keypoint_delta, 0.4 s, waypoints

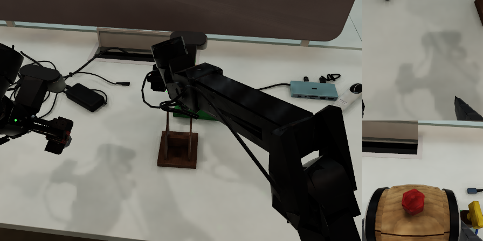R 19 487 600, 11 55 83, 99 -1 -13, 80. L -254 459 394, 17 88 44, 94 -1 -35, 86. Camera 611, 0 73 69, 100 0 0

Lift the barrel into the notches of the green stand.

R500494499512493503488495505 L500500500504500499496500502
